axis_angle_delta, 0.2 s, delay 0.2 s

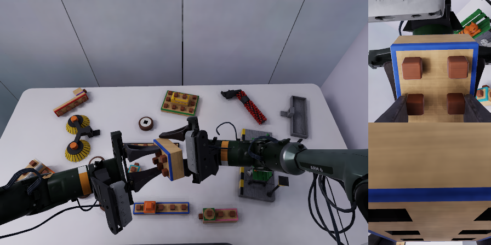R 261 4 198, 23 94 -27, 62 8 78, 63. L 214 27 233, 37 -90 -22, -63 -8 -77, 45. Camera 2 -33 704, 55 -1 -83, -2 -100 0

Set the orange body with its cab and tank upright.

right position: 0.0 0.0 0.0; rotation: -0.06 -0.20 -0.98 0.1; gripper: 7.8
left position: 0.0 0.0 0.2; rotation: -0.02 -1.00 -0.09 0.7; gripper: 0.0
